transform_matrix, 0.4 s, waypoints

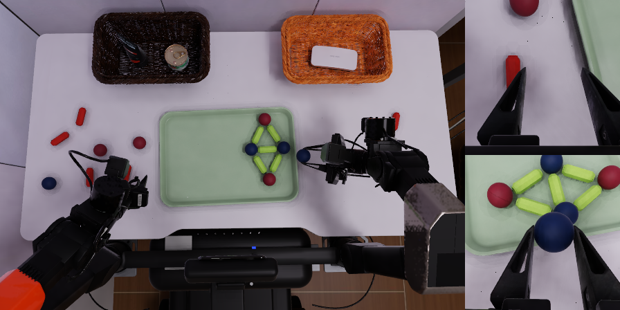R 257 -194 94, 19 82 -54, 98 -19 7, 34. L 215 241 75, 60 -15 -78, -25 -97 -1, 49. Camera 145 -2 874, 15 -1 -99, -2 -100 0
right matrix: 0.040 0.980 0.195 0.257 0.539 -0.186 0.822 -0.194 0.841 0.072 -0.536 0.094; gripper: 0.034
left matrix: 0.760 -0.245 0.602 0.215 -0.196 -0.969 -0.147 0.241 0.620 -0.006 -0.784 0.075; gripper: 0.049

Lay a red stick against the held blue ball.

right matrix: -0.188 0.982 -0.010 0.226 0.301 0.067 0.951 -0.166 0.935 0.176 -0.308 0.074; gripper: 0.000
left matrix: 0.779 -0.200 0.594 0.218 -0.161 -0.980 -0.119 0.289 0.606 -0.003 -0.796 0.058; gripper: 0.050
